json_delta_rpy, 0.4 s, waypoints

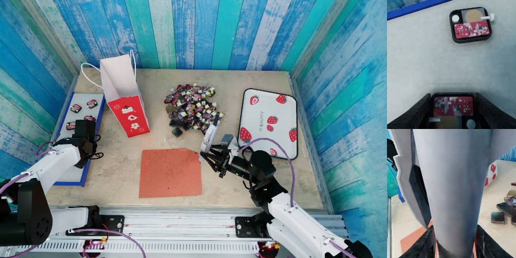R 220 -88 193, 47 87 -10, 85 -48 -23, 32. L 251 416 54, 20 58 -79, 95 -32 0, 40. Camera -45 -38 839, 47 -1 -88, 1 -100 2

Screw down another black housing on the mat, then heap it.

{"right": {"position": {"x": -0.1, "y": 0.0, "z": 0.0}, "grip": 0.00}, "left": {"position": {"x": -18.0, "y": -8.4, "z": 31.2}, "rotation": {"roll": -2.2, "pitch": 4.2, "yaw": -1.3}, "grip": 0.42}}
